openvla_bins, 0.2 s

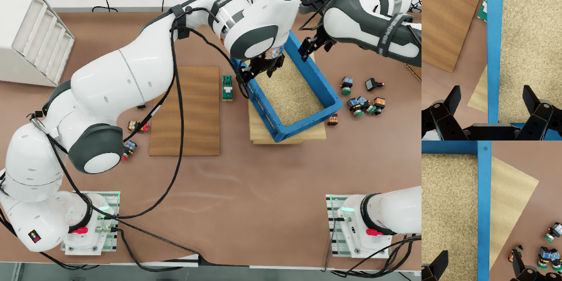R 351 -288 854, 2 32 95, 90 -41 12, 89. L 151 -196 834, 1 32 95, 90 -41 13, 89. Camera 1036, -2 -31 -95

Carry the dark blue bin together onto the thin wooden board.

128 133 146 128 128 128 255 128 134 146 128 128 128 253
